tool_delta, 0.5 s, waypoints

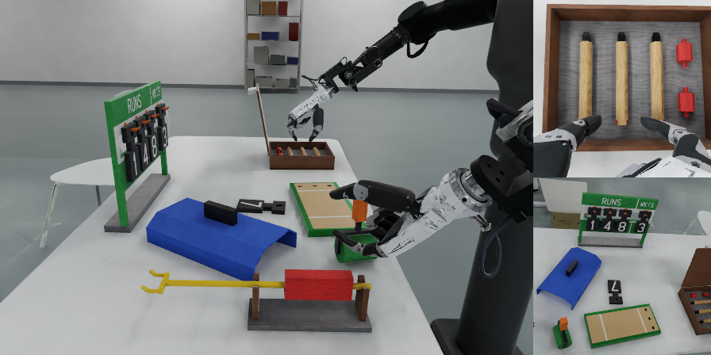R 114 314 1157, -2 91 -41, -100 -3 -2, 35, tips 0 100 197, -1 165 206, -11 117 143, -31 122 144, -48 130 145. L 101 236 478, -93 7 36, 14 98 16, 56, tips 26 91 198, 28 173 208, 31 119 145, 49 121 142, 66 128 140. Camera 370, 1 36 93, 100 -1 0

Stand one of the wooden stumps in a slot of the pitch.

R500500500500500500497t500500500i500500500r500500500 L485521488495459449506t500501500i500499500
